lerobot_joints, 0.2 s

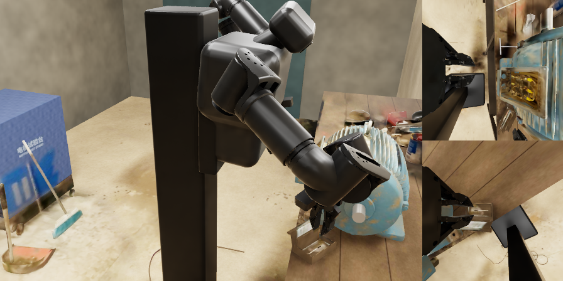R joints -65 -26 96 -107 64 -59 52, 225 -5 99, -3 17 -99, -85 51 11, 24. L joints 121 24 33 -154 41 11 9, -9 340 184, 33 -1 -94, -1 -100 0, 24. Camera 248 -1054 861, -32 85 -42, 94 35 0
{"right_j1.pos": -65.1, "right_j2.pos": -26.3, "right_j3.pos": 96.4, "right_j4.pos": -107.2, "right_j5.pos": 63.7, "right_j6.pos": -58.6, "right_j7.pos": 52.1, "right_grip.pos": 24, "left_j1.pos": 120.8, "left_j2.pos": 24.0, "left_j3.pos": 33.1, "left_j4.pos": -153.7, "left_j5.pos": 40.8, "left_j6.pos": 11.1, "left_j7.pos": 8.9, "left_grip.pos": 24}

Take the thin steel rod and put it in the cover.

{"right_j1.pos": -66.3, "right_j2.pos": -27.3, "right_j3.pos": 95.8, "right_j4.pos": -108.6, "right_j5.pos": 62.4, "right_j6.pos": -58.9, "right_j7.pos": 52.9, "right_grip.pos": 25, "left_j1.pos": 120.8, "left_j2.pos": 24.0, "left_j3.pos": 33.1, "left_j4.pos": -153.7, "left_j5.pos": 40.8, "left_j6.pos": 11.1, "left_j7.pos": 8.9, "left_grip.pos": 25}
